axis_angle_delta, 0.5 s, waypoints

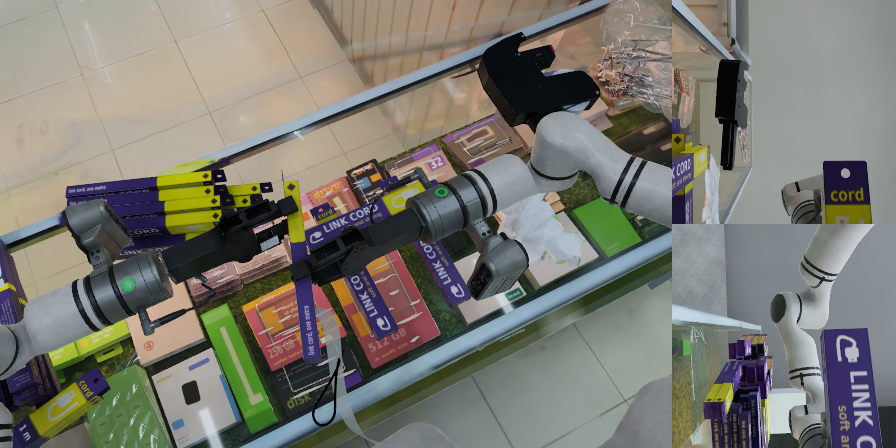R 310 -11 178, -1 100 0, 0 0 100, 30. L 378 -20 180, 1 -100 0, 0 0 100, 45. Camera 118 43 743, 37 -18 -91, -43 -90 0

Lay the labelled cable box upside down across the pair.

right gripper: 0.0
left position: 0.1 1.7 -0.1; rotation: 1.00 -0.08 0.01 0.4; gripper: 5.0
